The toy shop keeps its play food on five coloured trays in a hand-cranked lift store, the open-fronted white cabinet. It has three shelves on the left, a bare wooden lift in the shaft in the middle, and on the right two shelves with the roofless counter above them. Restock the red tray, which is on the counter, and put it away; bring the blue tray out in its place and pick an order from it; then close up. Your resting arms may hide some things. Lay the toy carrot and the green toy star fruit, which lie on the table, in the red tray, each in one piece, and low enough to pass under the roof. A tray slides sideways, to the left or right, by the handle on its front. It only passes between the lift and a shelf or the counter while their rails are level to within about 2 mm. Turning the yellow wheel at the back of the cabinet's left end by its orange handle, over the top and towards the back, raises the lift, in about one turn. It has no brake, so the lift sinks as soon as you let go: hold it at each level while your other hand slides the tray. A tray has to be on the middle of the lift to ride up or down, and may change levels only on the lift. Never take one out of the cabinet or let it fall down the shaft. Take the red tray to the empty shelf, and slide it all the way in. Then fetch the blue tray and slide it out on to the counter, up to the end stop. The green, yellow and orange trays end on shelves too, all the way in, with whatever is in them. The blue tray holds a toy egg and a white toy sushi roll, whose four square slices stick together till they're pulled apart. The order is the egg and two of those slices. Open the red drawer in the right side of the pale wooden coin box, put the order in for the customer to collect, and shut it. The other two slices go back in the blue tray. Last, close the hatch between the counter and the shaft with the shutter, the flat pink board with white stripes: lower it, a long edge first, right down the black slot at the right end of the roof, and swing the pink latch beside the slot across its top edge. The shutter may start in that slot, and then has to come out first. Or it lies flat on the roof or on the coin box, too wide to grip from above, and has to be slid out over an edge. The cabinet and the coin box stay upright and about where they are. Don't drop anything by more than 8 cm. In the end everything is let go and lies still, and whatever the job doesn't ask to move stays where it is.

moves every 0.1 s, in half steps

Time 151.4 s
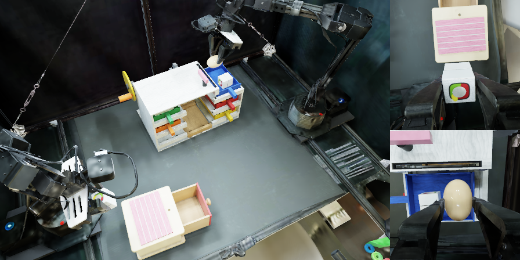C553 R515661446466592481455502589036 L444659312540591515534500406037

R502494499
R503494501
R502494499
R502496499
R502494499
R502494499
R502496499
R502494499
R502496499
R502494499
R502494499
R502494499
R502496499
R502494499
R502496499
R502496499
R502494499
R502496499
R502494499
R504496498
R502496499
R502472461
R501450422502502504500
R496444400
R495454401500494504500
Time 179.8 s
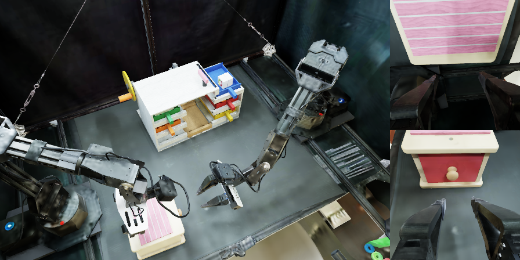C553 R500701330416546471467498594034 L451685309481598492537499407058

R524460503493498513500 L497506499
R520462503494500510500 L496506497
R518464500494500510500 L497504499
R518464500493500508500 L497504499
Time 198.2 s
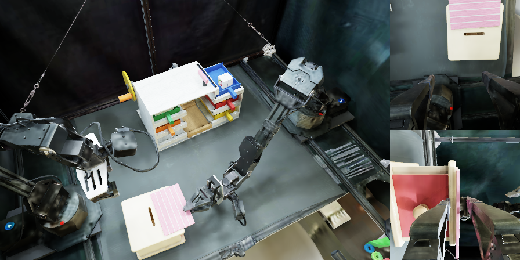C553 R489693319421501439500400499021 L447655323523597510537500407068

R501494493498498501480
R501492493498498501480
R502494492498498501493
R501492493
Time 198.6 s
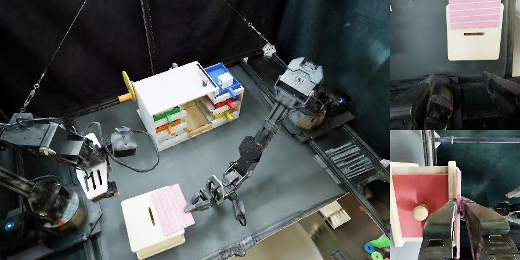C553 R489693319421501439500400499003 L447655323523597510537500407068

R501494493
R501492493
R506460499
R511424503
R510426502
R509454500
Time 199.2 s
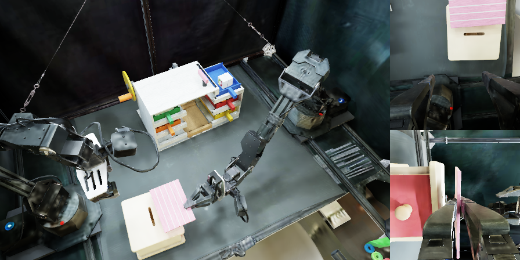C553 R490685319421501439500400499003 L447655323523597510537500407068

R508480498
R507484496
R506482499
R505482497
R504482498
R505482497
R504480498
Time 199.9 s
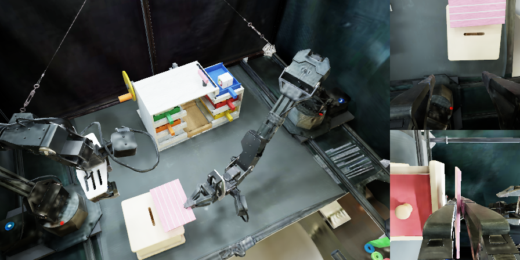C553 R490685319421501439499400499003 L447655323523597510537500407068

R505482497
R504484498
R504494498
R504496498
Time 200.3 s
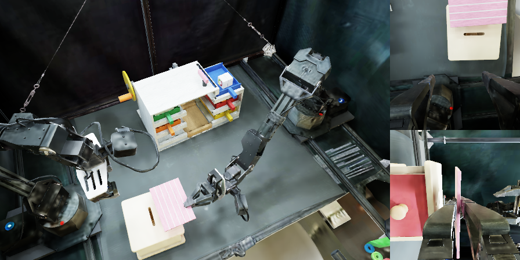C553 R490684319421500439500400500003 L447655323523597510537500407068

R504496498
R504496498
R504496498
R504496498
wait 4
R503498496
hold
hold
hold
R479470529492522502498
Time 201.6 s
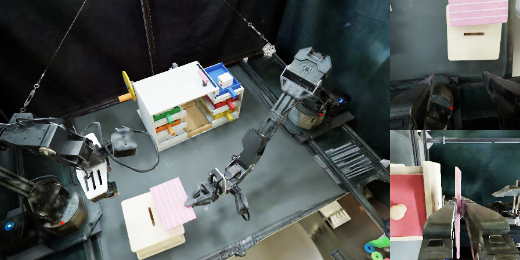C553 R490683320420500440501400500003 L447655323523597510537500407068

R460440560482544505498
R448418585473558505498
R444412595469562505498
R446412603470560503498
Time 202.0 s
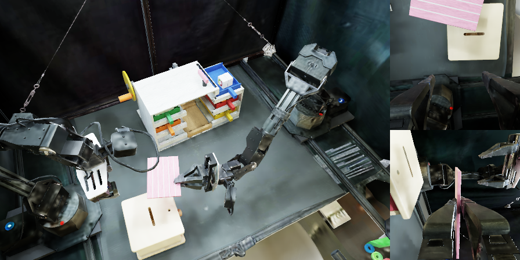C553 R482671334405492470505401510003 L447655323523597510537500407068

R450414606469558501498
R454416613470558498498
R459418619469558496498
R463422626465556494498
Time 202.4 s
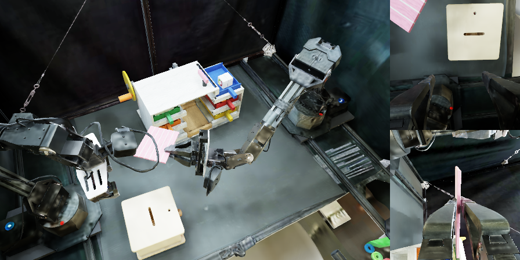C553 R476659352400493505508403524003 L447655323523597510537500407068

R465424630463554495498
R474428630462550493498
R479432631460548492498
R486434635458546493498
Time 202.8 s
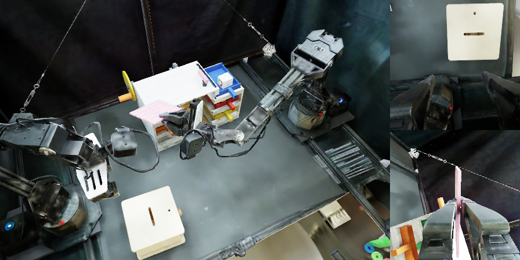C553 R472648374407503536512410541003 L447655323523597510537500407068

R490438634457544491498
R497442635455542492498
R504444634453540493498
R512450632452540491498
